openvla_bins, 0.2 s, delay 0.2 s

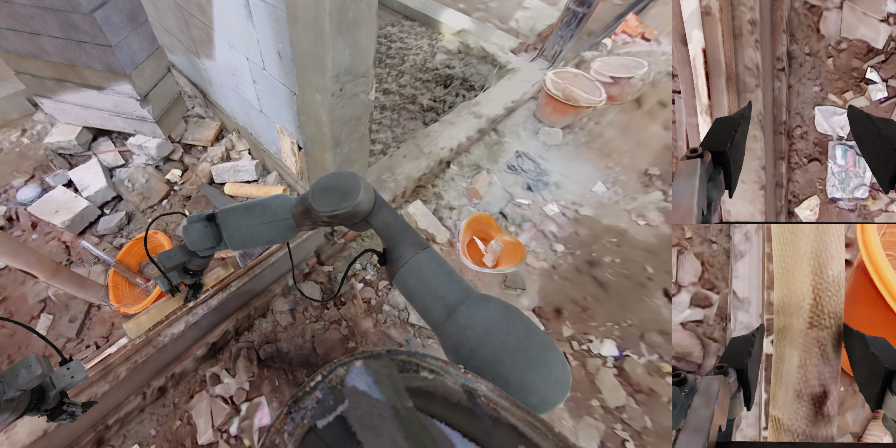R -439 204 905, -49 63 61, -64 -73 23, 47. L -560 380 723, 0 41 91, 65 69 -31, 60. Camera 1235, 0 -53 -85

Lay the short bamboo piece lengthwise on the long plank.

128 129 128 127 128 128 4 128 128 128 128 128 128 167
